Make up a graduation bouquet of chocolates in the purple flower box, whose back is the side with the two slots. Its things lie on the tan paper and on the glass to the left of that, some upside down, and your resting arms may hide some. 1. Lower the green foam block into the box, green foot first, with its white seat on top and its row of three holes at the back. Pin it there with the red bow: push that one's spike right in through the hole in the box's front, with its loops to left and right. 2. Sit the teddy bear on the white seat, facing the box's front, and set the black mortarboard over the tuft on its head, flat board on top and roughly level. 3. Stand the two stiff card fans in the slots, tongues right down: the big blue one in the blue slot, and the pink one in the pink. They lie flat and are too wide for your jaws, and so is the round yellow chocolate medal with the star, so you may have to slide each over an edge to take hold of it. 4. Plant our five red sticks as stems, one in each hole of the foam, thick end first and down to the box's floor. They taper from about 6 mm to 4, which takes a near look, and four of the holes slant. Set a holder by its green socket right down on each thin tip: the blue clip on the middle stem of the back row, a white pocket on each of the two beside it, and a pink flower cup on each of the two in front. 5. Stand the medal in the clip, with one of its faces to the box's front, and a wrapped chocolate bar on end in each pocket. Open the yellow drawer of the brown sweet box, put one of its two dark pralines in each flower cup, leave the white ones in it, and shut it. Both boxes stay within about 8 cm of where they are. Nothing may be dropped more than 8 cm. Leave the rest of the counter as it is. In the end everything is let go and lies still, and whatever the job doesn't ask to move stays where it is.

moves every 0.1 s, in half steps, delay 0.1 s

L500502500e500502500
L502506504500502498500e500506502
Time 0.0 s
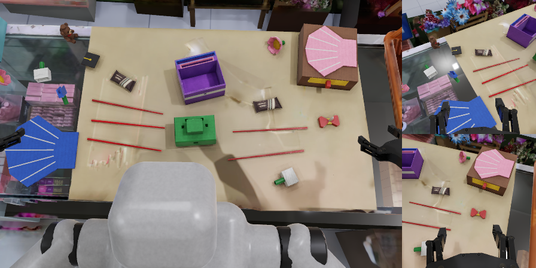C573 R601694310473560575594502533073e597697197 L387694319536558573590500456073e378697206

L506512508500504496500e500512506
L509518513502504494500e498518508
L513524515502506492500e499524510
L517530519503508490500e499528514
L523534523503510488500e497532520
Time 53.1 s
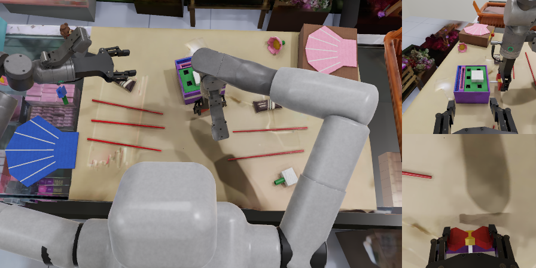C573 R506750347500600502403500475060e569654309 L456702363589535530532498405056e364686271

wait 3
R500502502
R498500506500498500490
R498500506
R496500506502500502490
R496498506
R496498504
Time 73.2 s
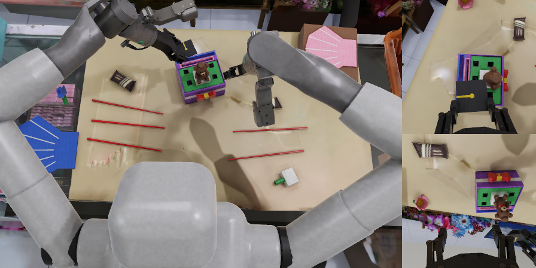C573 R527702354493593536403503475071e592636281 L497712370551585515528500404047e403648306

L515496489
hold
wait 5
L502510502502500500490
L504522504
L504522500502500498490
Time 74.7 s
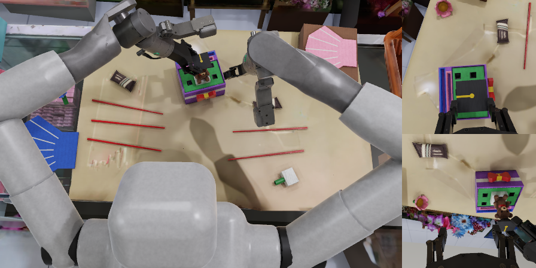C573 R527702354493593536403503475071e592636281 L499717370551584516526503403047e406648308

L498510498498500502520
L500504500500500500515
hold
L492492498
L486482493
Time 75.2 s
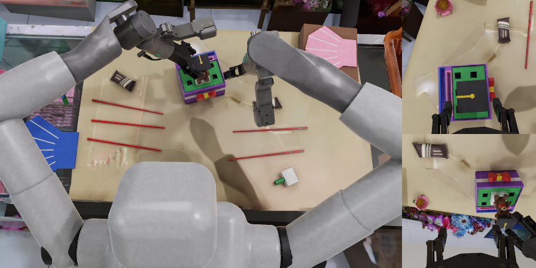C573 R527702354493593536403503475071e592636281 L499718370551584516526503404065e405648307

L474458495500498496500
L464442494500496492500
L456424502505490482500
L454414504507488474500
L452410505508486470500
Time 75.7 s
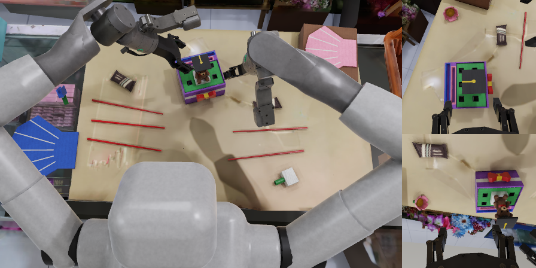C573 R527702354493593536403503475071e592636281 L490703370559578521532501405065e396647301

L452408505508486470500
L472444502505492482500
L490480501502498494500
hold
hold
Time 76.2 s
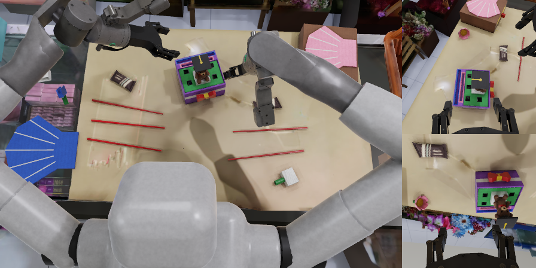C573 R527702354493593536403503475071e592637281 L484691371568569527538500407065e386649294

hold
R498500506498504504500e500504504
R487502519495514520500e503512510
R478504541490532540500e511526517
R478502565485548557500e517542523
R491500594482564571500e521554527
R517500623480578579500e525564525
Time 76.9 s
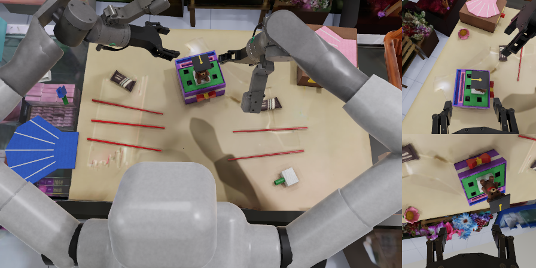C573 R522701370465587534411457516071e595645285 L484691371568568527538500407065e386649294

R558508647478590581500e525570525
R609522664478600577500e525576521
R668546663478608571500e525578513
R717572644479612563500e526578505
R752598610477612553500e524574499
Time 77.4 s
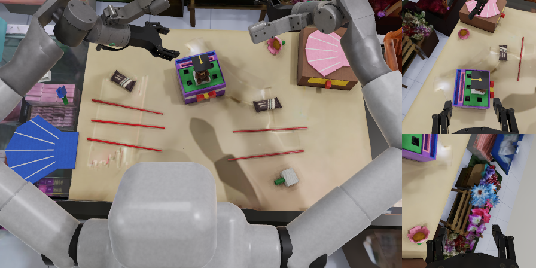C573 R551707406455568559487430571071e600660289 L484691371568568527538500407065e386649294

R763614568478604543500e520566495
R753618528478594533500e516558493
R723608496481580523500e515548491
R669586479487558515500e511536491
R603554479491534510500e506522492
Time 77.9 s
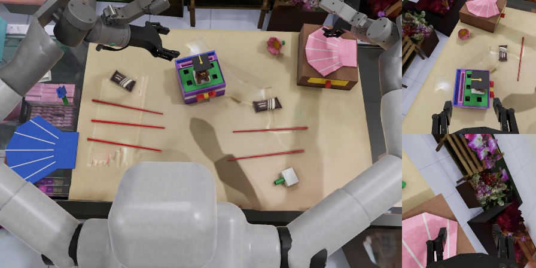C573 R608731413487570571559448562071e604673288 L484691371568568527538500407065e386649294

R545524488496514504500e502510498
R510506499
hold
hold
hold
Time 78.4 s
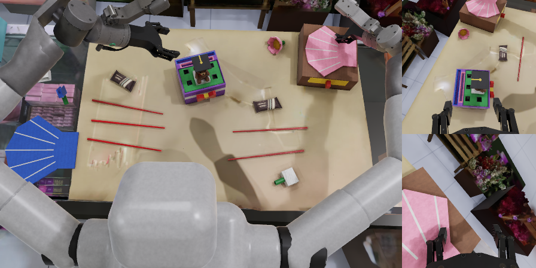C573 R614734412490571570563450559071e605675287 L484691371568569527538500407065e386649294

hold
hold
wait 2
R498506500500500500460
R496512500500500500460
R494514500500500500460
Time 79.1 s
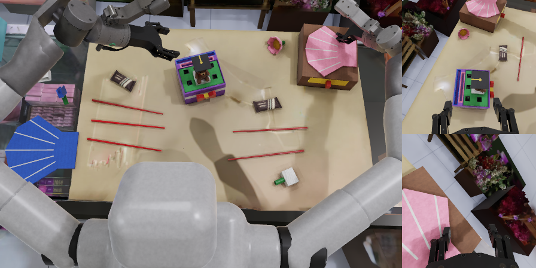C573 R614735412491571570564450559040e605675287 L484691371568569527538500407065e386649294

R492514500500498500460
R492514500500498500471
R494514500500500500488
R494514500
R494516500
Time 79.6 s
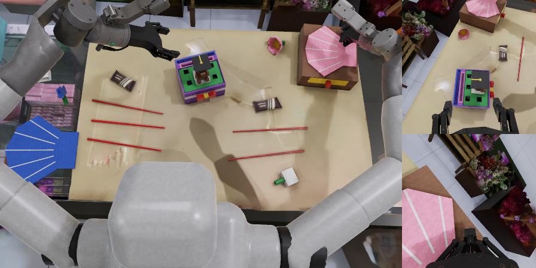C573 R612738412490571570563450559000e605676287 L484691371568569527538500407065e386649294

R496518500
R496518500
R496512496
R494504492
R489502483
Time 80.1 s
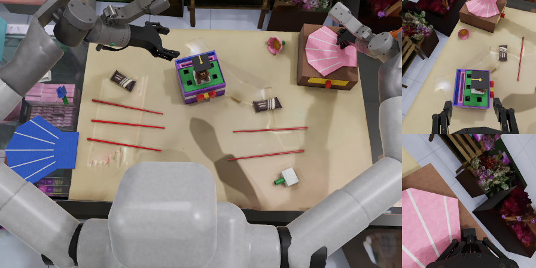C573 R611741411490570570564450559000e605677286 L484691371568569527538500407065e386649294

R485500477
R483500475
R481502475
R481500475
R483500475
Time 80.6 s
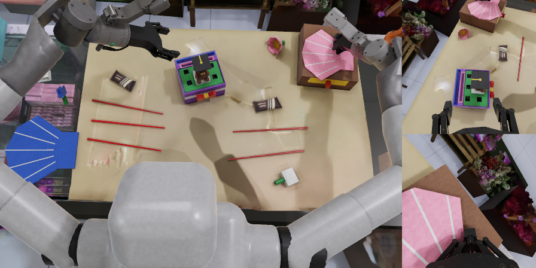C573 R607741406490570570564450559000e609676281 L484691371568569527538500407065e386649294

R485500475
R485500475
R483500475
R483500477
R483500477
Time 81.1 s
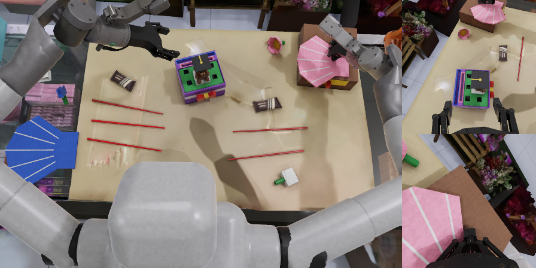C573 R603741400490570570564450559000e612676275 L484691371568569527538500407065e386649294

R483500475
R487500479
R491500485
R495498488
R498488494
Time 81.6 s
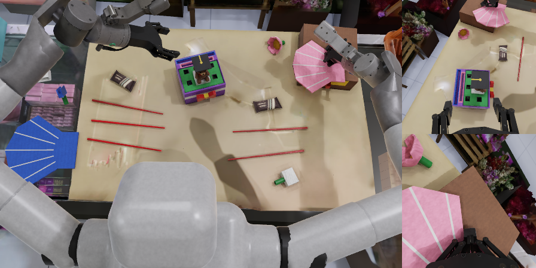C573 R599741396490571570564450559000e613675271 L484691371568569527538500407065e386649294

R504478500
R504446502
R504416502
R502434504
R500472504
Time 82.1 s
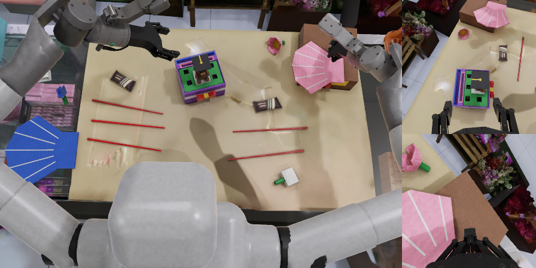C573 R600729396490571570563450559000e614674270 L484691371568569527538500407065e386649294

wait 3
R500500500e500500500
R494500506502496496500e500504502
R485500511504492494500e498508506
R473504517508490492500e497512510
R465504522511488491500e497518512
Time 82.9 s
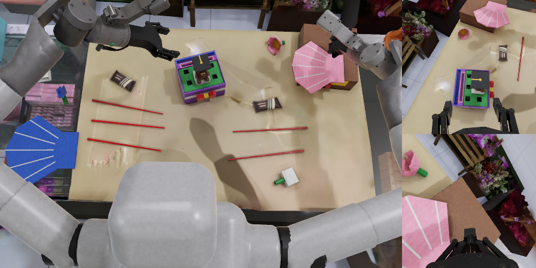C573 R598729399490568572559446560000e613675271 L484691371568569527538500407065e386649294

R454504528513484489500e495524516
R446504531515482487500e495528516
R440506529519480487500e493534516
R432504528521480489500e493540514
R430502526523480489500e493546512
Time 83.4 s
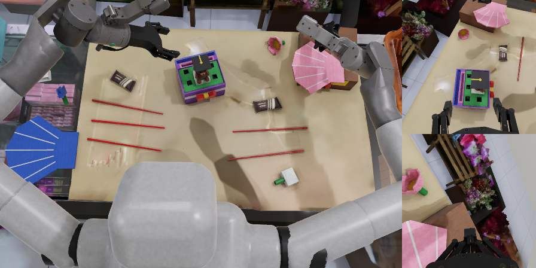C573 R586728406486558580542430558000e612682274 L484691371568569527538500407065e386649294

R425498524525478489500e491550510
R427498518526480491500e492556506
R431496514528482494500e490560499
R440494507528482494500e490564493
R450490501528484494500e489566487
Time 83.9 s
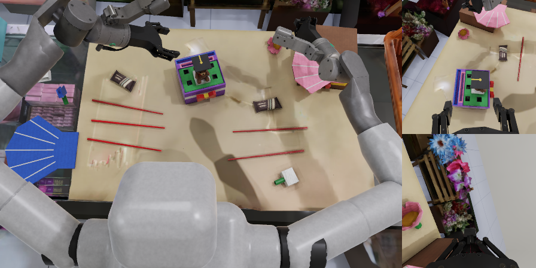C573 R569725411476538590525413543000e610695274 L484691371568569527538500407065e386649294

R462488494530488496500e489566479
R475488487530492496500e490566471
R491492479528494496500e488564463
R507492472528498494500e488562457
R524494467526502491500e487558449
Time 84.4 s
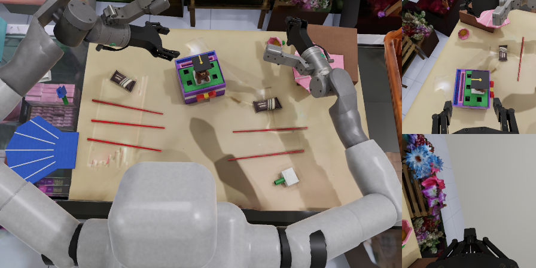C573 R565719409472513595515403518000e607710268 L484691371568569527538500407065e386649294

R532498462525502491500e487554445
R544502456523504489500e487548441
R553506451521506485500e487540437
R557510449517508485500e487534435
R561512447515508485500e487528435
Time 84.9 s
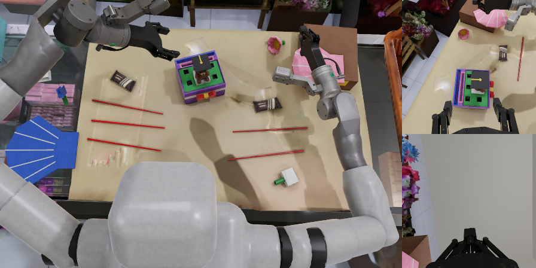C573 R576718398476496597503400497000e604721254 L484691371568569527538500407065e386649294

R559514445511508483500e489522437
R557516447509508482500e489516439
R553516449507508482500e491510445
R549516453505506484500e491506451
R538514458503504486500e492504458
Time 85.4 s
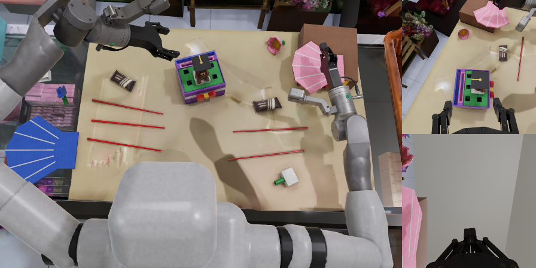C573 R590720386481492598486402489000e602725241 L484691371568569527538500407065e386649294

R532512466501504488500e494502466
R523508475501504490500e495500476
R513504485e497500486
R502502492e498500494
hold
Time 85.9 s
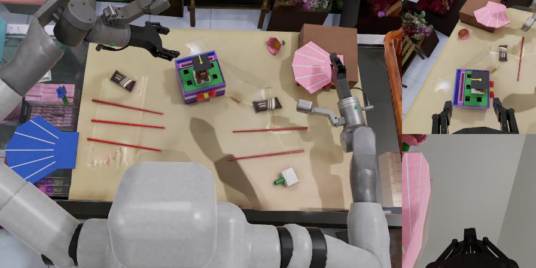C573 R595722381483492598479403489000e600726234 L484691371568569527538500407065e386649294

hold
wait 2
R499514488498498504500e493506490
R495550452491492514500e474518461
R495586408487488523500e454524423
R505600376482490529500e439520401
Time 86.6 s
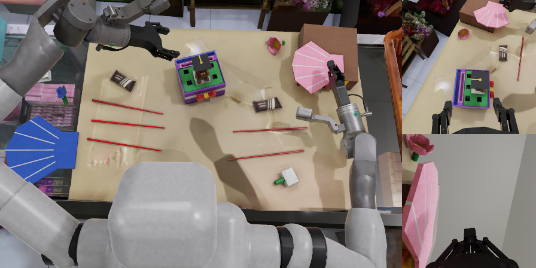C573 R593730371477495597488401492000e596728228 L484691371568569527538500407065e386649294

R515588373483494525500e439510403
R515556405487498515500e458500430
R510524456496502506500e482496467
R503504490
hold
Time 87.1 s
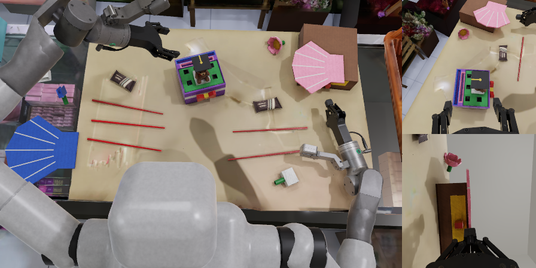C573 R595742353475500597500400500000e588730214 L484691371568569527538500407065e386649294

hold
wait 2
R495500510500498500523
R491500522500498500523
R490498530500500500518
R495496522
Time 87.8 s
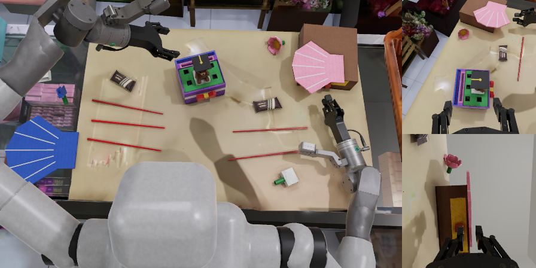C573 R593742356475500597500400500022e588730216 L484691371568569527538500407065e386649294

R495496522
R493498526
R490498530500498500500
R495498520
R497498520
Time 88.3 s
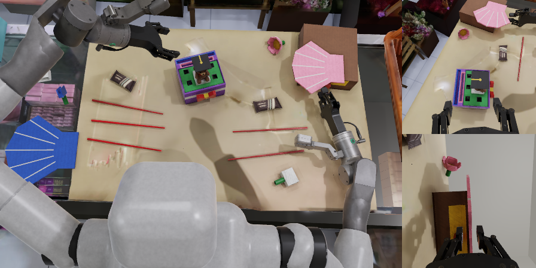C573 R591742361474500597500400500022e589732220 L484691371568569527538500407065e386649294

R495500526
R494498530
R495498526
R497498522
R499498518500500498487
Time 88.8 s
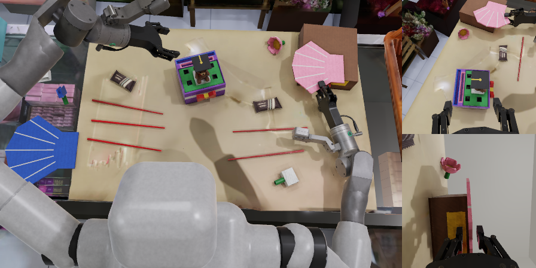C573 R590742367474500597500400500022e589733225 L484691371568569527538500407065e386649294

R499498514500500498487
R500500508500500500482
R502500504500500500490
hold
hold
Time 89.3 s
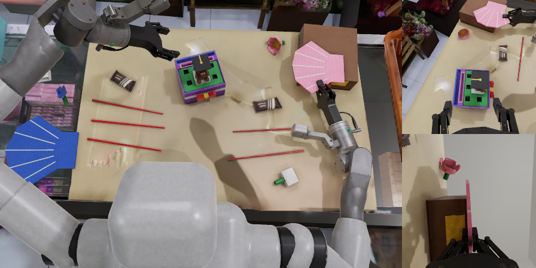C573 R589742368474500597499400500005e590734227 L484691371568569527538500407065e386649294

hold
R500480502
R498460500
R476422503503488510496
R454404504503476520496
R466432504503482512496
R490472503502494500496
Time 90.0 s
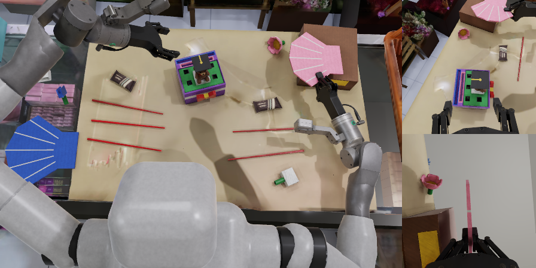C573 R583727369464496593509400500005e593732228 L484691371568569527538500407065e386649294

hold
R500496500
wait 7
R494498500500498504496e498502500
R482500497497494510496e492508502
R462500494493490520496e486514503
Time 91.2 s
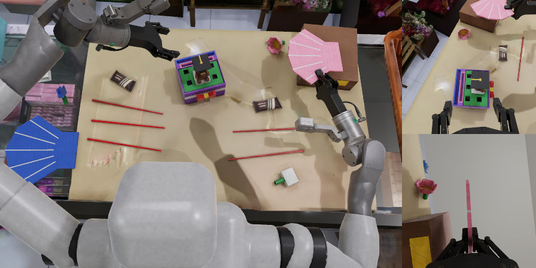C573 R582726369462496592511401501005e593732229 L484691371568569527538500407065e386649294

R443496489491484528496e478520505
R425486482492476534496e474524509
R413476475494470536496e469528510
R404464467496466538496e465530512
R400448457502462536496e463530514
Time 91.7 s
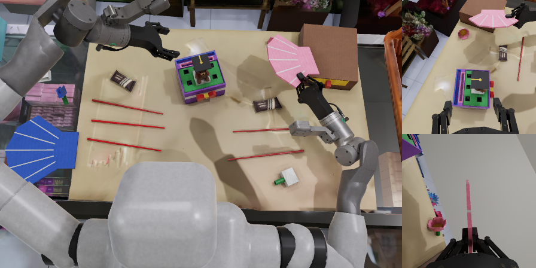C573 R563722363444489582539409514005e587737231 L484691371568569527538500407065e386649294

R405438449506460534496e461528516
R415434443510460531496e463526518
R427432442513464527496e463524516
R441438445515468523496e467520516
R453446449515474517496e471516514
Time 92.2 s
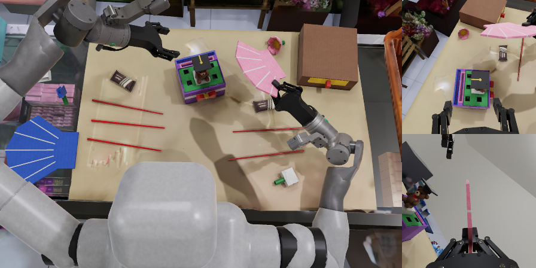C573 R543705348426465557555420523005e578743234 L484691371568569527538500407065e386649294

R468460462511482513496e479512511
R481474477508488508496e488508507
R490490491504494502496e494504506
hold
hold
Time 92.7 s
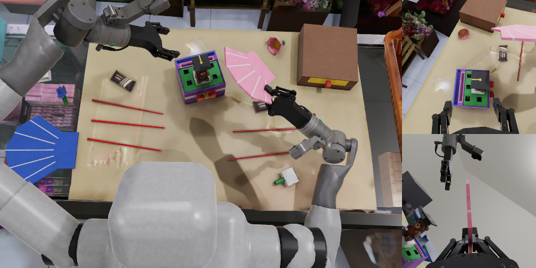C573 R538699343423458548557421523005e575745236 L484691371568569527538500407065e386649294

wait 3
L504498500502502500500e500500500
L516488505510508499500e502502504
L532476510520516495500e505506510
L545466512528524494500e507510514
L554458509534530492500e509512519
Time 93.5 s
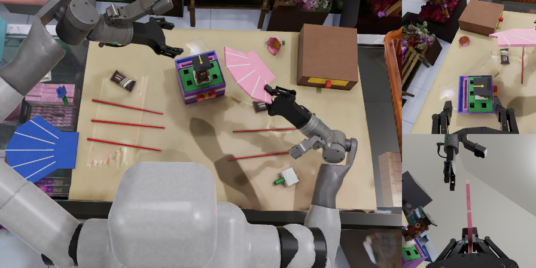C573 R538700343423458548557421523005e575745236 L489687373572563529528512405065e387650296

L562454499540538492500e511516521
L565454489546544494500e511518523
L565458477548550497500e513520525
L560466465548552499500e513524525
L550478459550554503500e513526525
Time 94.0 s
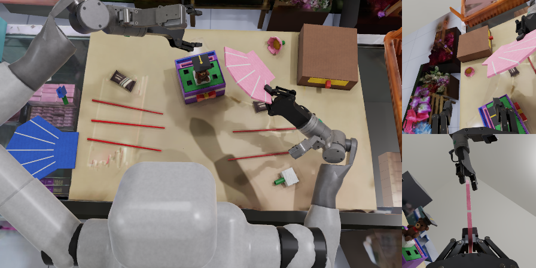C573 R538700343423458548557421523005e575745236 L504676369584550521491551415065e390655301

L539490454550554507500e513526523
L526502457546552510500e513526523
L516514463543548512500e513526521
L508520470539542512500e511524517
L499524476535536514500e509522515
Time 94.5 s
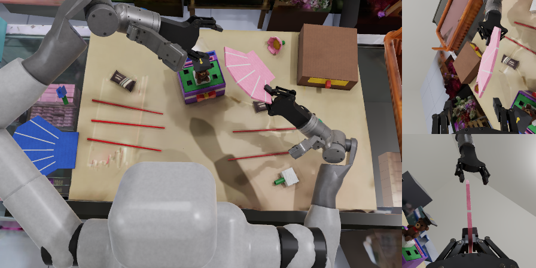C573 R538700343423458548557421523005e575745236 L509678359584554503453576456065e393660306

L497522484529528512500e507518512
L497518490520520509500e506514508
L496512496512512507500e504508506
L500504500504504502500e502504502
hold
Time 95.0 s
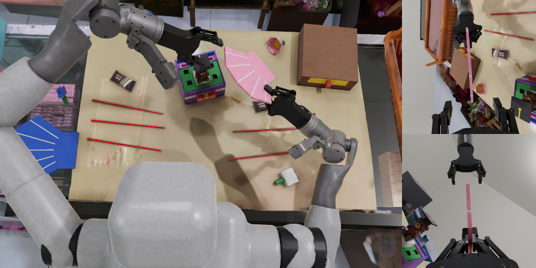C573 R538700343423458548557421523005e575745236 L508682357580560500442578477065e394663308

hold
hold
hold
L508506500500500500460
L516512499500500500460
L522518499500500500469
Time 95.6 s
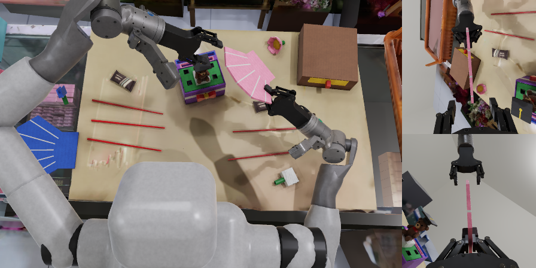C573 R538700343423458548557421523005e575745236 L510682357581559500442578476035e395664308

L522520497500500500488
L522520497
L524520497
L524522497
L524522497
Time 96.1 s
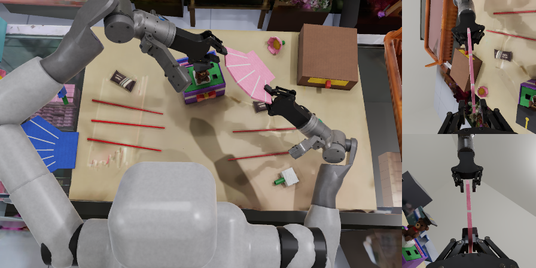C573 R538700343423458548557421523005e575745236 L515687357581559500443578476024e397665310

Re488506501 L522522497
Re488506501 L520520497
R504498500 L520518497
R504498500 L516514499500502500486
L510510499500502500486
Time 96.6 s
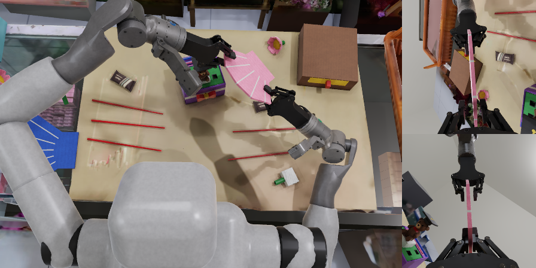C573 R538700343423458548557421523005e573746236 L520690356581559500442578477019e400665312

L504506502500500500481
L502504500500500502489
hold
hold
hold
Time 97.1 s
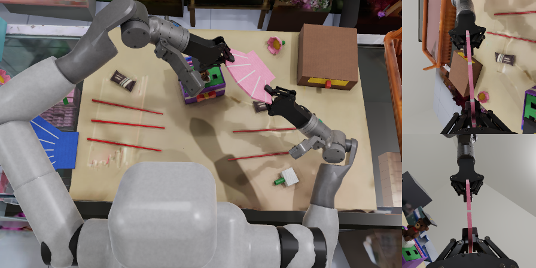C573 R538700343423458548557421523005e573746236 L521691356580559499442578477005e401666313

R502502498500500500519
R506504496500500500519
R506504496500500500515
R504502498
R508504494
R517508491
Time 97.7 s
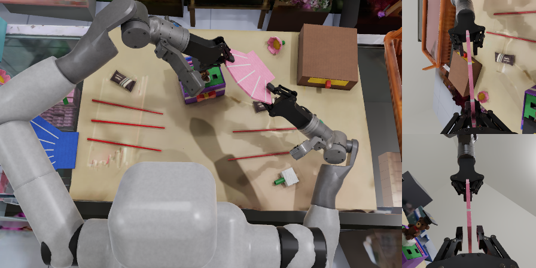C573 R539700342423458547557421523022e574746236 L521691356580560500442578477005e401665313

R523514487
R525516485e499498486
R525516485e497498486
R525512487
R525514487
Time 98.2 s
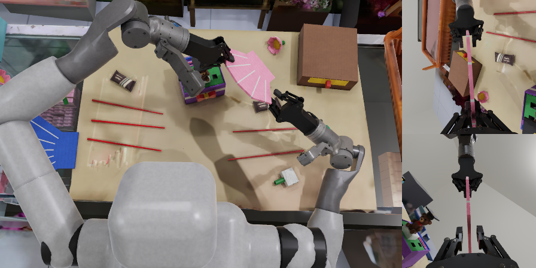C573 R545703339423458547557421523022e575744233 L521691356580560500442578477005e401665313

R525516485
R525516485
R521514487
R543480518e525492521 L500452500490488499496
R566448548e549482553 L500404502478476501496
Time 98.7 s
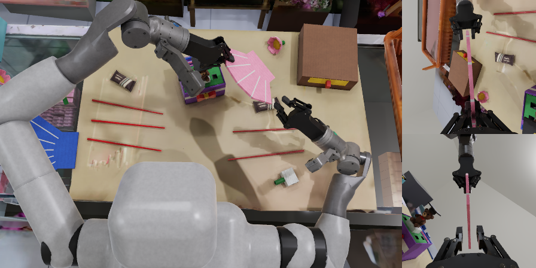C573 R551705337423458548557422524022e579742232 L521689356580560500442576471005e401664312

R548454537 L502420500488484499496
R515482513 L502468500
hold
hold
L498502504496496500496e502498500
L491512518484486501496e500496498
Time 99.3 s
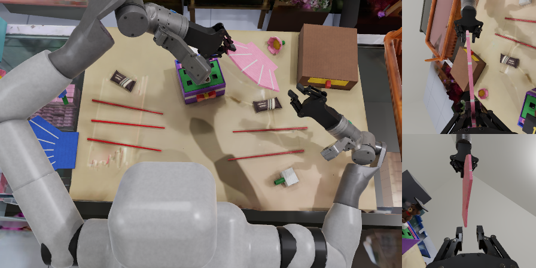C573 R557699342423458548557421523022e584740237 L521680357580560503445574462005e403660311

L480526539470472500496e500494498
L467542558458458502496e498492496
L450554571448446503496e496490494
L434564579442438505496e494488494
L418572578440434507496e494488492
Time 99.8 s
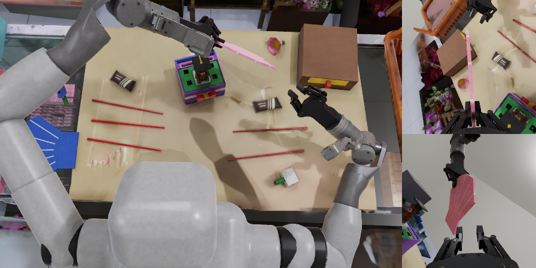C573 R557699342423458548557421523022e584740237 L512690370577564508468548419005e402658310

L408576567441434509496e492488492
L403572557443436509496e492488492
L406562543449442509496e494490492
L416552530458452508496e496492494
L437536519468464504496e496492496
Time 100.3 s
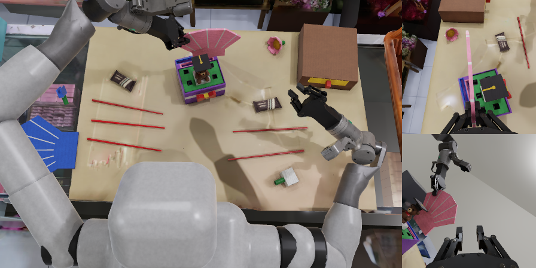C573 R557699342423458548557421523022e584740237 L490707381566574512516501401005e401655309

L459522512480478503496e498496498
L482508507494490502496e500498498
L496500502
hold
hold
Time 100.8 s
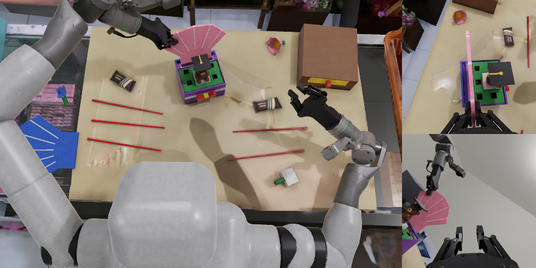C573 R557699342423458548557421523022e584740237 L485709383564576512525494403005e400654308

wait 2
L500504500
L500506502
L502506502
L502508502
L504506502
